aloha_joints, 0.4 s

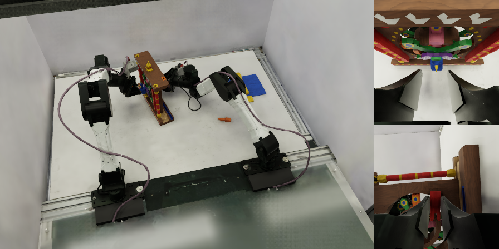R joints 24 150 96 48 -34 88, 530 65 77, 53 84 -10, -7 -7 -99, 17. L joints -3 116 89 -34 59 58, 449 158 135, 21 -86 -46, -97 -24 -1, 46. Camera -595 162 1148, 61 -14 -78, -22 -98 0
[-0.048, 2.030, 1.554, -0.594, 1.029, 1.014, 0.54, 0.426, 2.619, 1.672, 0.834, -0.588, 1.535, 0.20]

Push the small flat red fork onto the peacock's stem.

[-0.048, 2.030, 1.554, -0.594, 1.029, 1.014, 0.54, 0.432, 2.579, 1.646, 0.928, -0.589, 1.570, 0.00]
